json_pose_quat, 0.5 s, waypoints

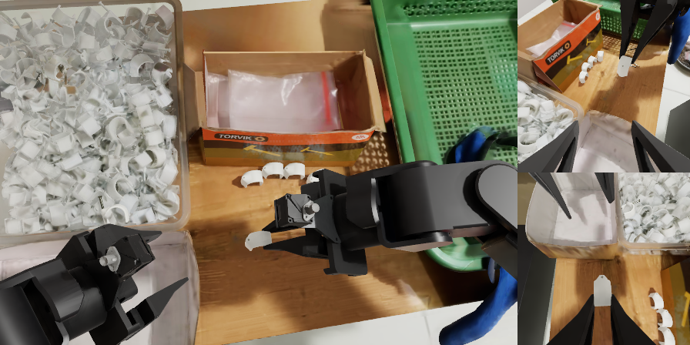R 474 -26 128, 1 72 -69, 100 -1 0, 15. L 457 93 140, 37 -73 -57, -90 -44 -2, 53. Camera 373 56 709, 29 -12 -95, -10 -99 9
{"right": {"position": [0.474, -0.026, 0.128], "rotation": [0.276, -0.654, -0.647, -0.279], "gripper": 0.015}, "left": {"position": [0.457, 0.093, 0.140], "rotation": [0.238, 0.751, -0.470, 0.398], "gripper": 0.053}}

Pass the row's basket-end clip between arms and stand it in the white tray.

{"right": {"position": [0.472, -0.026, 0.127], "rotation": [0.277, -0.653, -0.649, -0.275], "gripper": 0.001}, "left": {"position": [0.469, 0.058, 0.134], "rotation": [0.271, 0.691, -0.585, 0.327], "gripper": 0.041}}
